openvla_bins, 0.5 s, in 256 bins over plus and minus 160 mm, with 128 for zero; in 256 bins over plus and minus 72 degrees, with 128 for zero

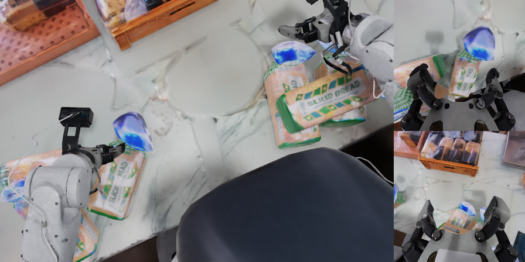R 231 -268 762, -51 -52 69, 77 -63 9, 120. L -253 38 872, 3 -28 96, 100 1 -3, 120. Camera 1072, 0 -17 -99

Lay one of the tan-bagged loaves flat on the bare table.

128 128 128 128 128 128 255 144 160 144 90 126 152 255
